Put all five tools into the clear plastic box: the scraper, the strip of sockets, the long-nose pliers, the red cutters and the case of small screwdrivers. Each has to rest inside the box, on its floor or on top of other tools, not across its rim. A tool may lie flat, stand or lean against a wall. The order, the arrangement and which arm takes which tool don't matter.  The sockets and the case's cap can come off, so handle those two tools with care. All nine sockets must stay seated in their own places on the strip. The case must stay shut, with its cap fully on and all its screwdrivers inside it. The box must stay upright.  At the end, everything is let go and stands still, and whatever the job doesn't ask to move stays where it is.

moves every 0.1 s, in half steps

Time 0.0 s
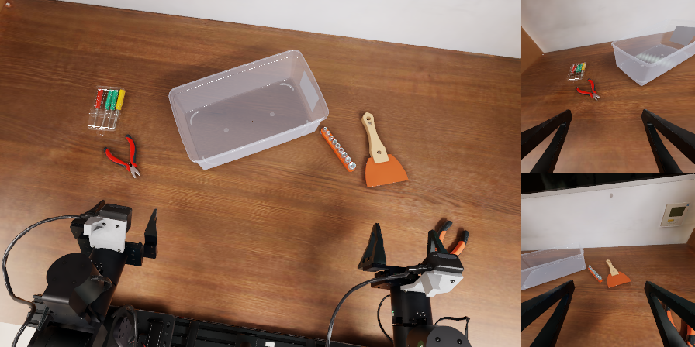C573 R561643267509516598599507490095 L437656279507546589598515484095

R496510516494496501460
R492520531490490500460
R483546560471478499480
R475566578457466498500
R466578597442450492500
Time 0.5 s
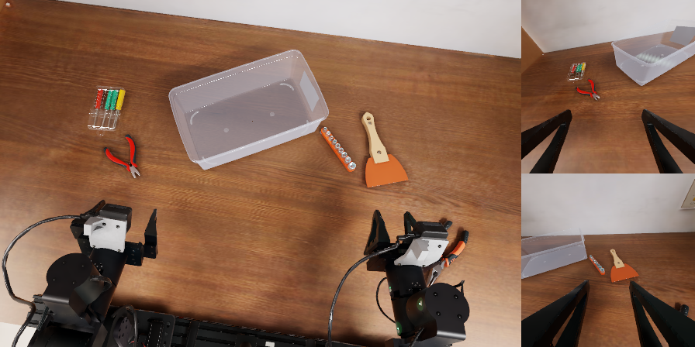C573 R559654276499537593600507498055 L437656279507546589598515484095

R460548612447438489500
R458528628453430482500
R458528630456424477500
R463526627467430473500
R466524623476434473500
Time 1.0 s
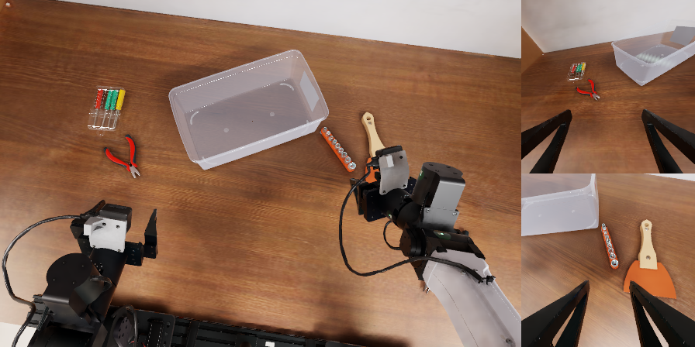C573 R553670298473576559594508533055 L437656279507546589598515484095

R471516600487450478500
R480510584496462483500
R487498552505476489500
R494492533508486494500
R497488520507492496500
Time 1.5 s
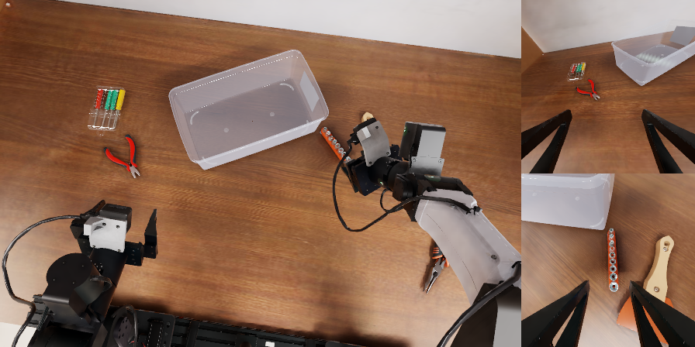C573 R550674308469582548587504550055 L437656279507546589598515484095

R497488520505494497500
R497488520504496499500
R497488520504496499500
R499492514
R499496506
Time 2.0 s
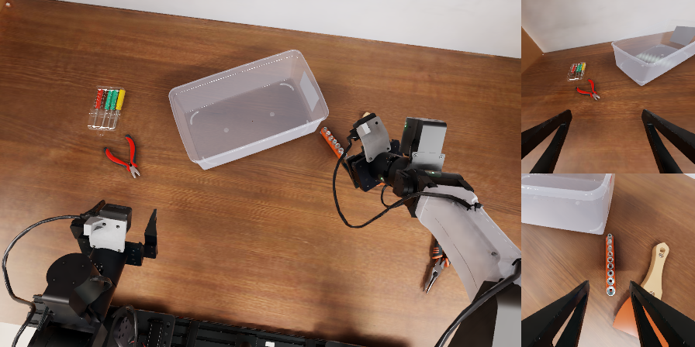C573 R550672310469581549586502551055 L437656279507546589598515484095

hold
hold
hold
R494514507
R491528512502498500500
R486548523502496500500
